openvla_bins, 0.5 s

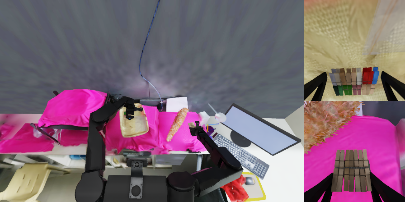R 376 243 1241, -17 -25 95, 98 -17 13, 55. L -194 120 1190, -16 60 78, 6 80 -60, 89. Camera 1305, 1 -63 -77

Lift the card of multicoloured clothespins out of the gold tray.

127 129 129 127 127 128 192 129 128 129 127 128 129 145
